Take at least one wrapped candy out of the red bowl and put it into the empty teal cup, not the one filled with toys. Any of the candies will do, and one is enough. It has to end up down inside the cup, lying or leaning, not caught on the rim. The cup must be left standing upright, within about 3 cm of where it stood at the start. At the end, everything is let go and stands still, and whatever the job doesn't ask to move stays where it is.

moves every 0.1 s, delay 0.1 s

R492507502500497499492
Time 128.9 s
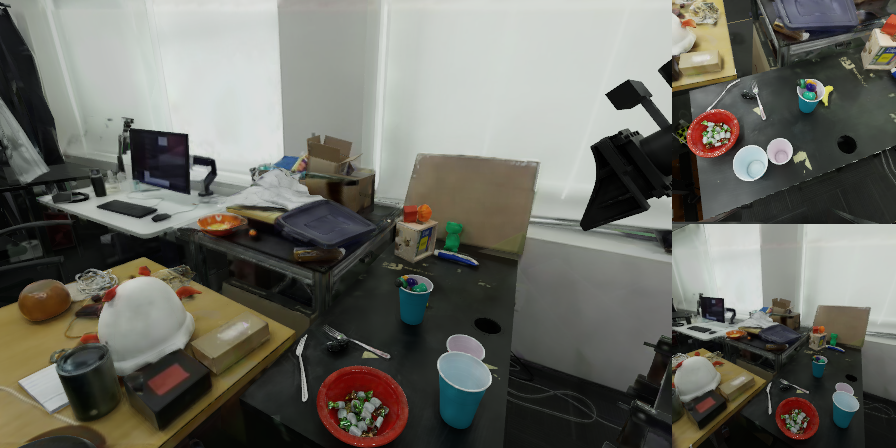C521 R596543362452567556575498566074

R484514503500494498492
R467530506499489497490
R452547509498486495500
R441563510497483493488
R436571509497482493500
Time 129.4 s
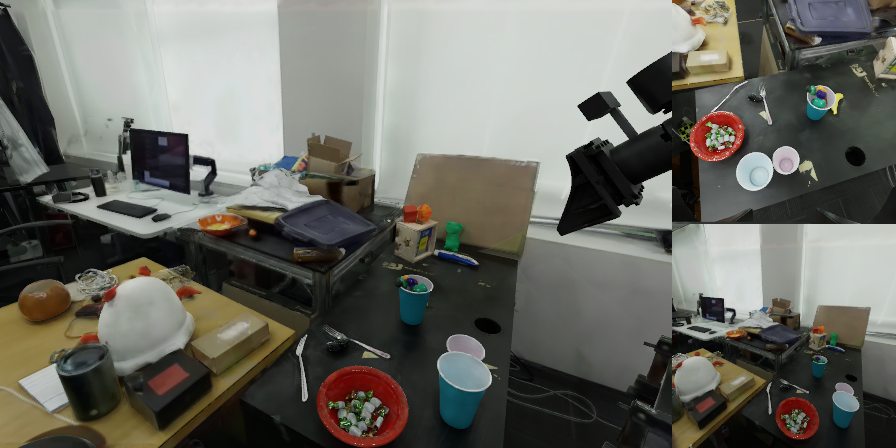C521 R586549365449567553569496572055

R436573509498480493488
R436573509498479494500
R436570509499478495488
R434563511500478497500
R432559511501477499488
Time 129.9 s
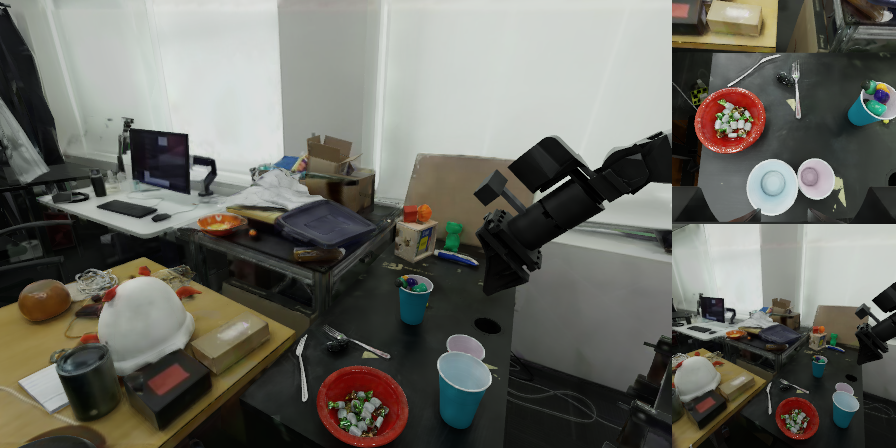C521 R563578369447577537551494586036

R433560510501477499500
R437565508500477498488
R441571504499478497500
R446576502498479496500
R449578500498480495500
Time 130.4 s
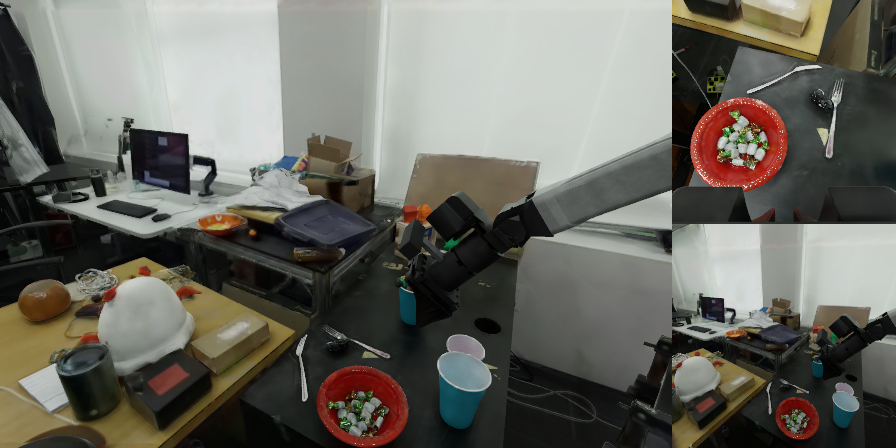C521 R538602375442578524528492596019

R457574497498482495500
R467570493497483494500
R483559488495488493500
R493550487495492493500
R504537485494495493500
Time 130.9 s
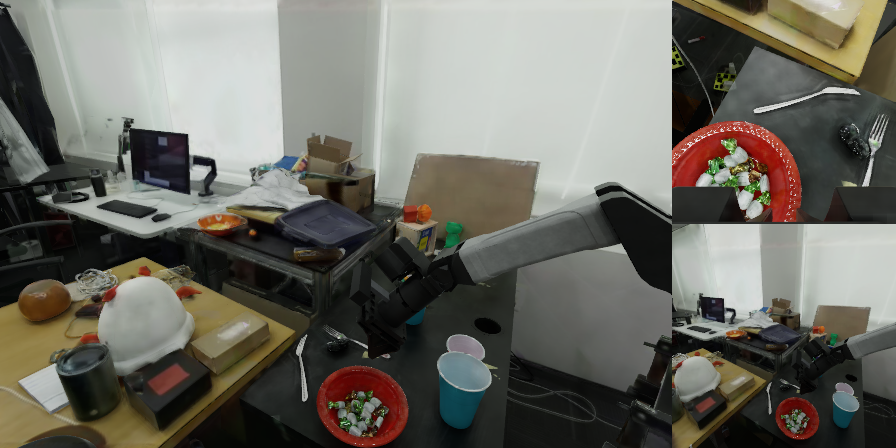C521 R519623379438577516512490599020

R508529485494496493500
R510525485495496493500
R510524486495496494500
R511526485495497493500
R511527484494497493500
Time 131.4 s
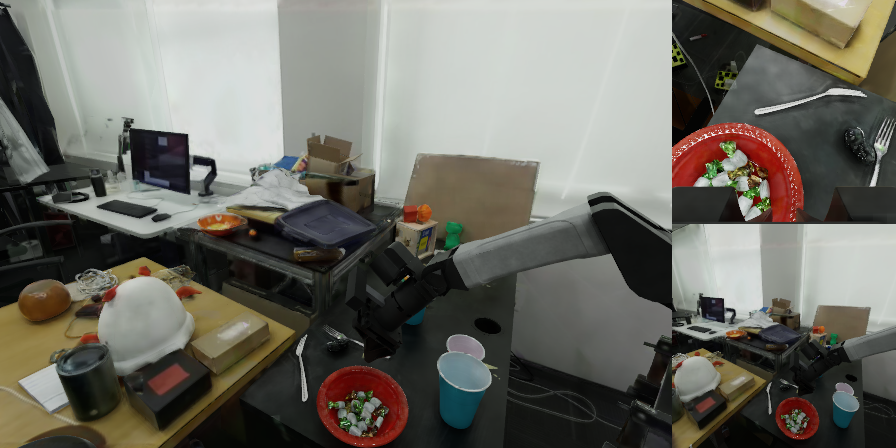C521 R518625379439578515510490599020

R511525486495497494500
R508518489496498495500
R505507494498499498500
R501500499
R499497501
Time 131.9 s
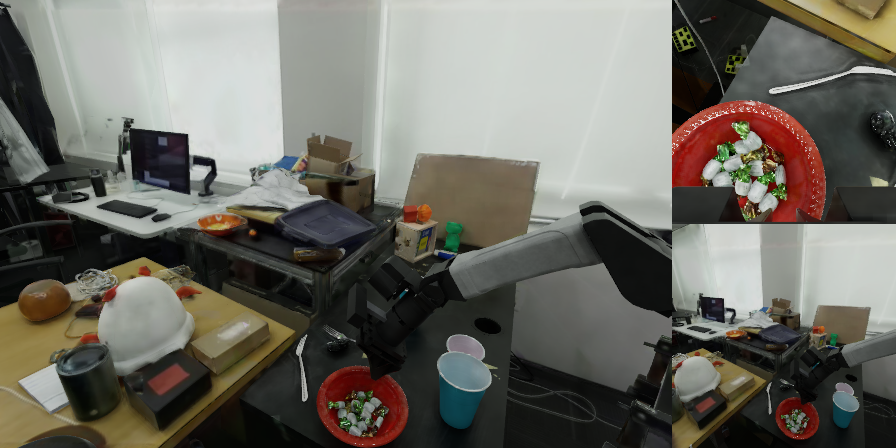C521 R521632375443582509507494600020

R499497502
R499498502
R499498502
R499498502
R499498502
R499498502
R499497502
R498496502
R498496503
R497495503
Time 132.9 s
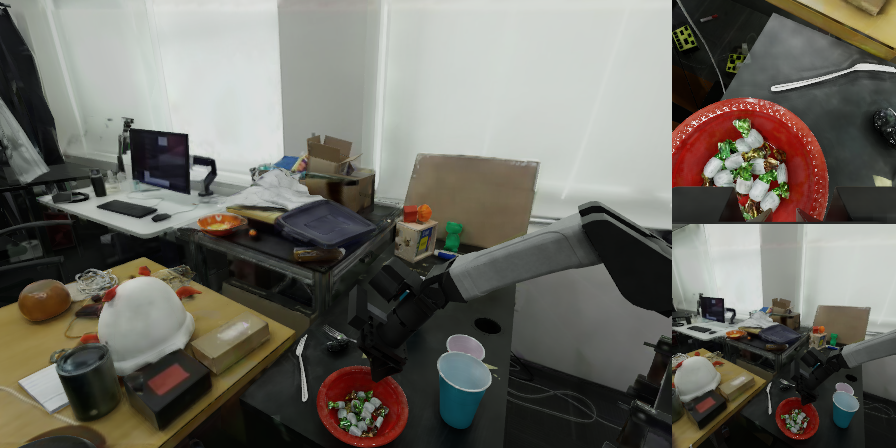C521 R521632375444582508507495600020

R498495502
R498495502
R499496502
R499496502
R490504500502499504500
R481512499504498507500
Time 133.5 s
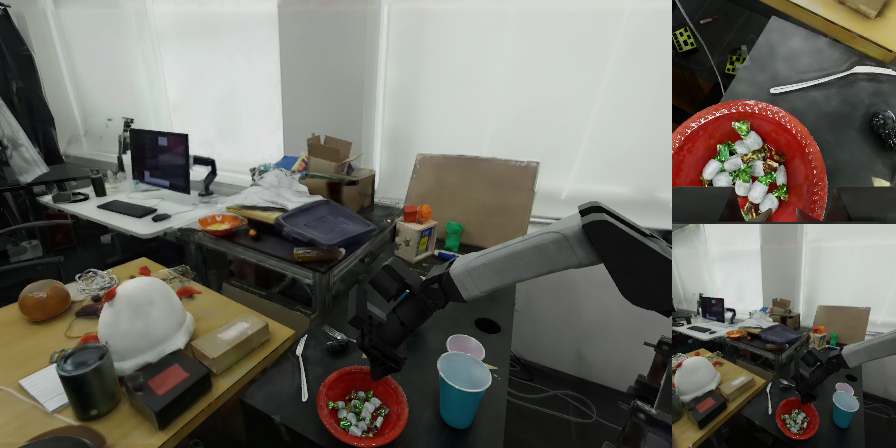C521 R521632375443582509507494600020

R476523497506497509500
R475537492506497509500
R487546490503497505500
R499550491
R506542495
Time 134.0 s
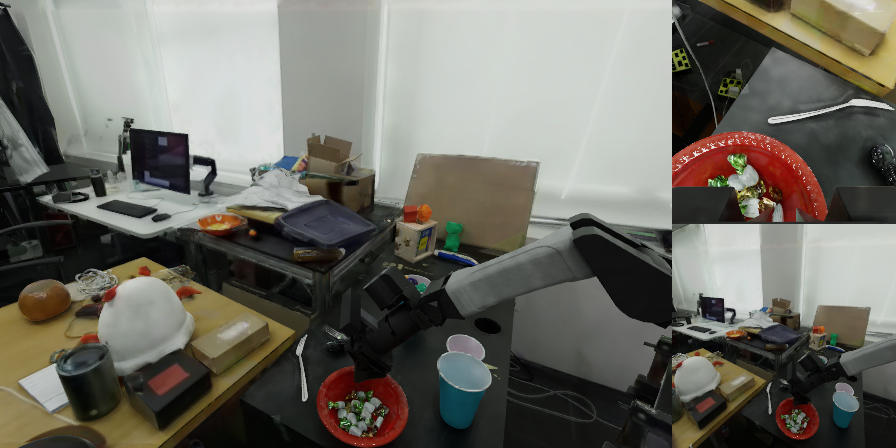C521 R512635375433573513506487599020

R507535498
R507531498499500498500
R508532497
R510532496498500497494
R510531496498500497494
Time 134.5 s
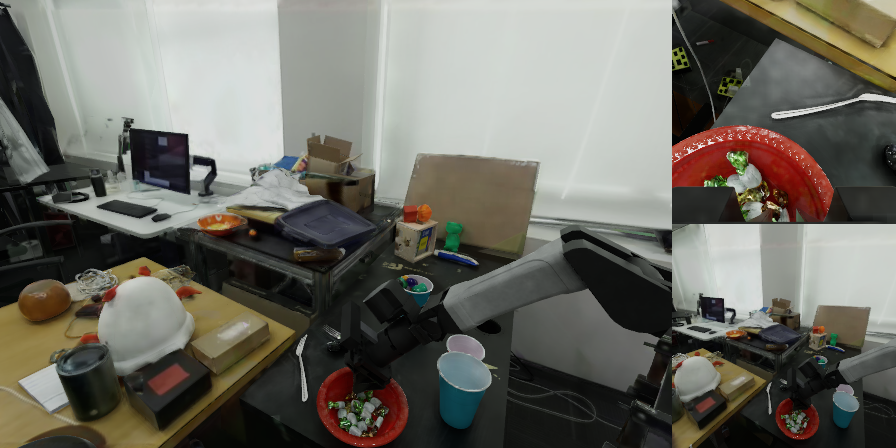C521 R512640375432573513505487599019

R509528497498500497500
R509528497498500497500
R510528497498500497500
R509527497498501497500
R509525497498501497500
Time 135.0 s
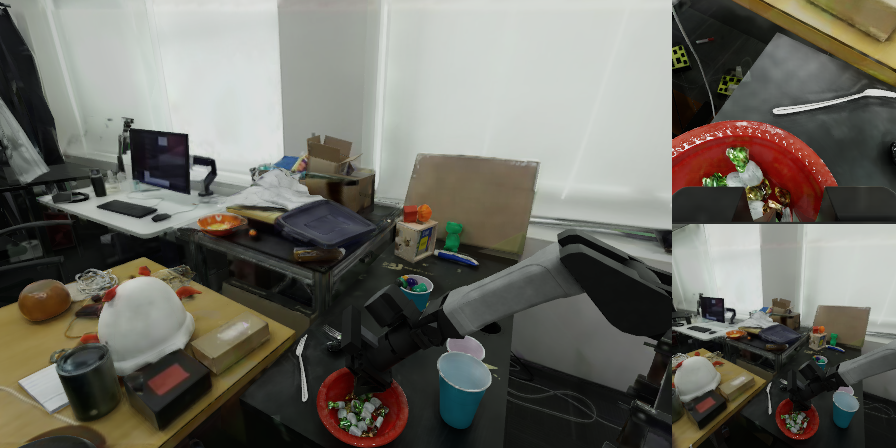C521 R512643375432573513505487599014

R509524497498500497500
R509524497498500497500
R509524497498500497500
R509522497498500497500
R506513499
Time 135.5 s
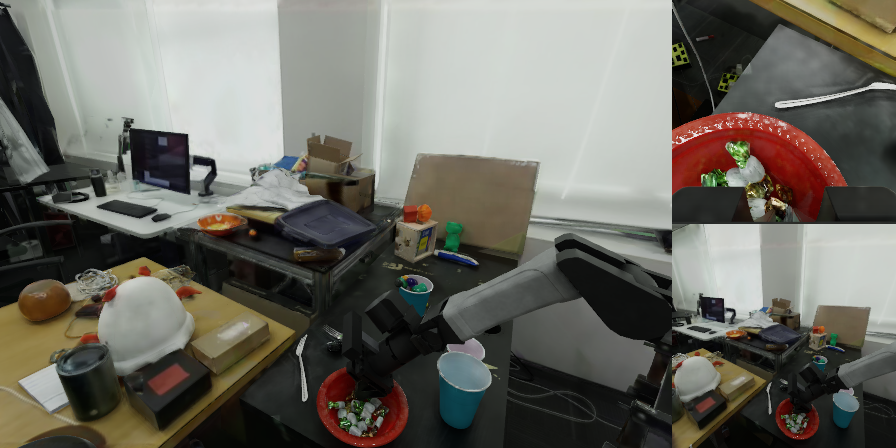C521 R514648373434574512505488599014

R501502502
R501501502
R501501502
R502501501
R502501501
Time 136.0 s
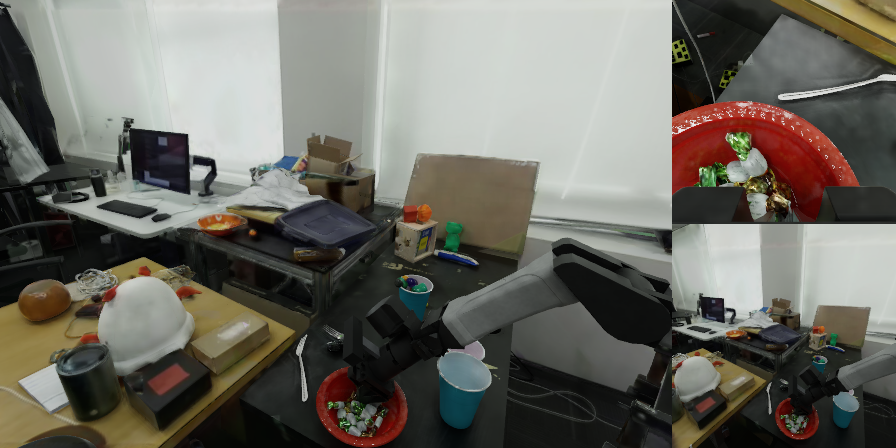C521 R514648374434574512505488599014

R502501501
R502501501
R502501501
R502501501
R502501501
R502501500500501499492
R502501500500501499492
R502501500
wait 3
R502501500500501499506
hold
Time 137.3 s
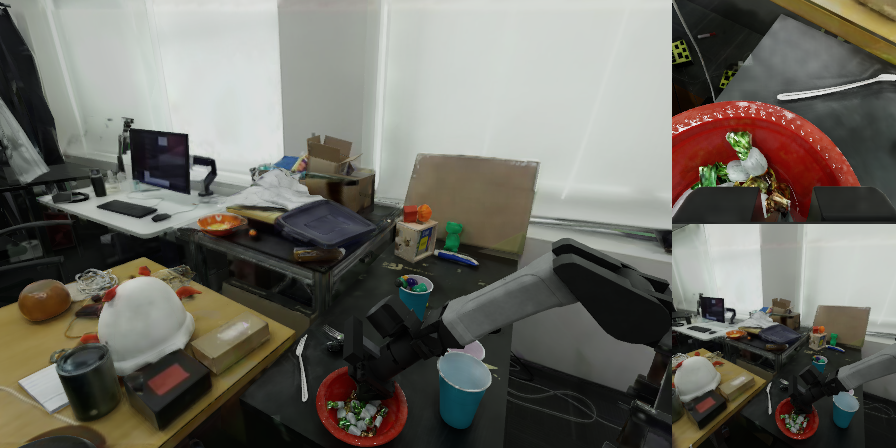C521 R514648374433574512505488599006

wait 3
R500497499
R498494500501500500500
R496488499
R493482499501499501500
R490471497
R487460496501498502500
R487446494501498501500
R486431494501498501500
R489415496501501502500
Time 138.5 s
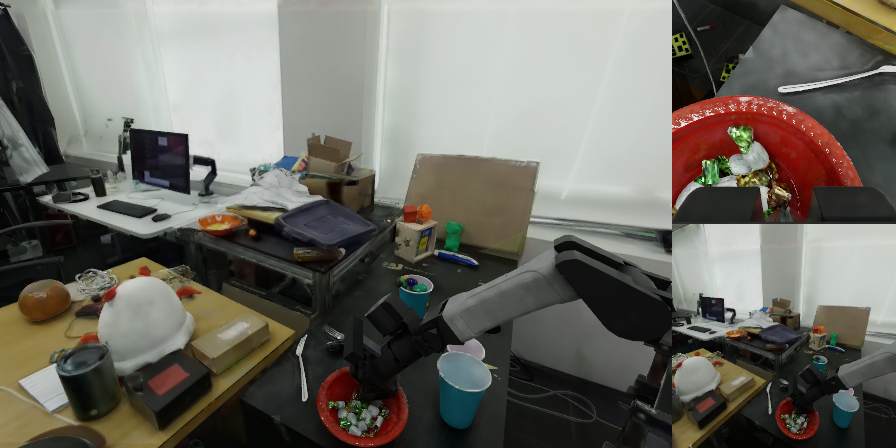C521 R516647373437577511505490599006

R494405496500504502500
R513406491498511500500
R531412487495517497500
R552428483493522494500
R562441484492526492500
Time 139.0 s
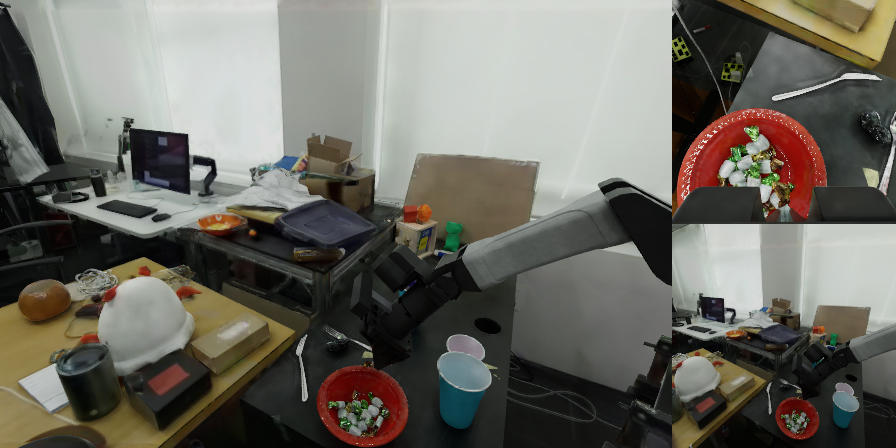C521 R524621371444581514515493599006

R570456486491528491500
R575466492491530491500
R571476499492529492500
R563482502493527493500
R542485504496521496500
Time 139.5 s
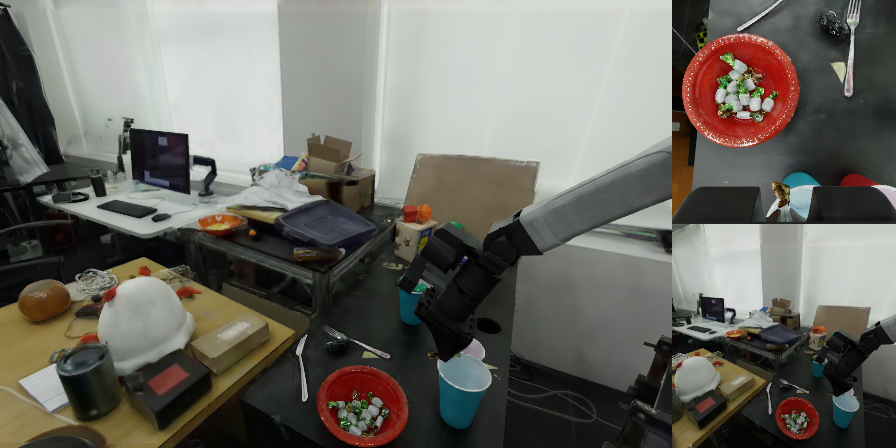C521 R554612365466592519546499589006

R526487504498515499500
R509484503500509502500
R499481502502505505500
R493479503503502506500
R491478503503501507500
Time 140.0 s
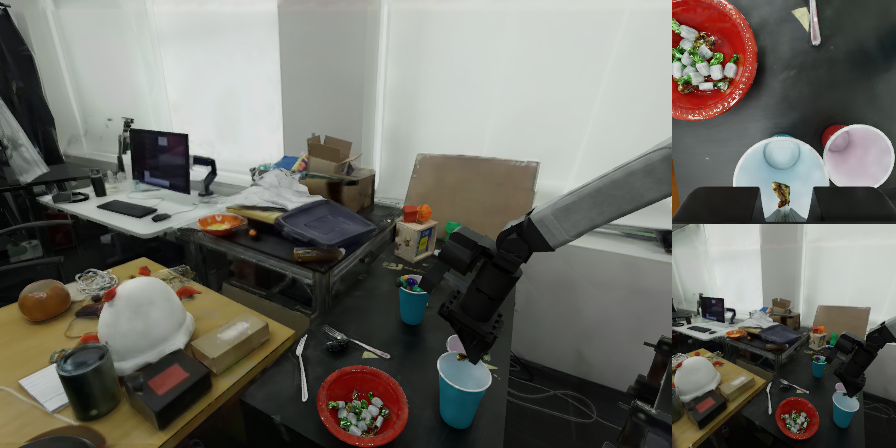C521 R565614366477596518560499580006

R490478504504501507500
R490478504504501507500
R490480504504500506500
R491486504503500505500
R493494502502500503500
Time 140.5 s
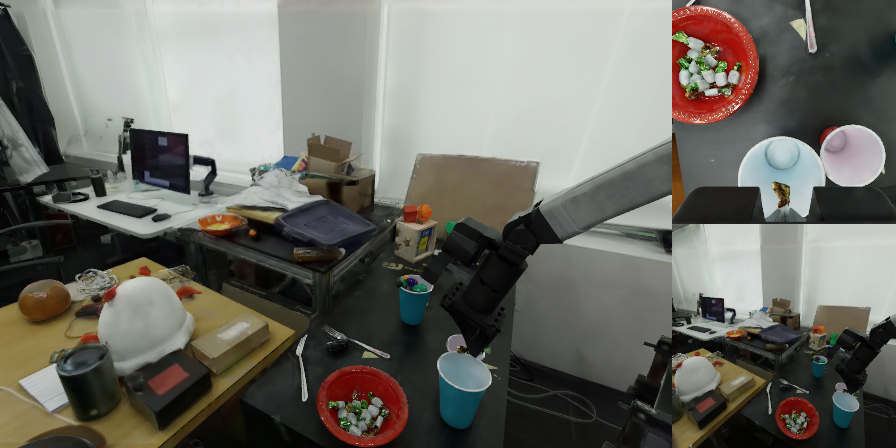C521 R564609366474594520561499580006

R495501501
R497502500
R498502500
R498503499
R499503498
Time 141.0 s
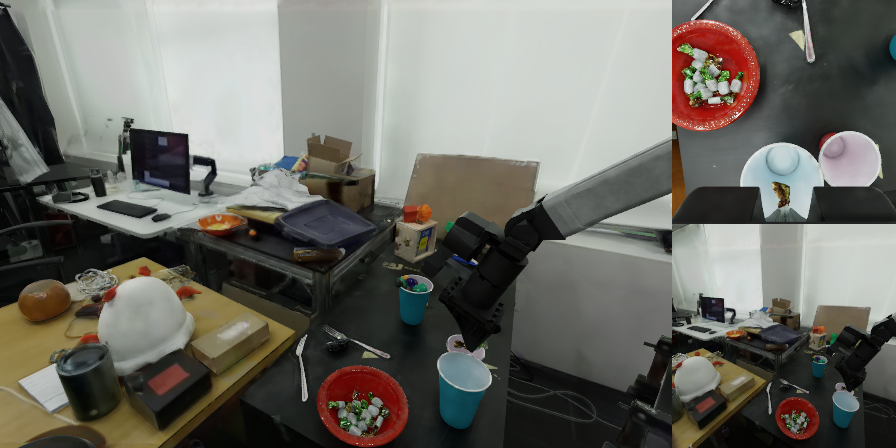C521 R563608367472593522561500579006

R500503499
R501503499
R501503499
R501503499
R501503499
R501503499
R499507500
R497511502
R493525505500499500500
R490538507500499501500
R489546507
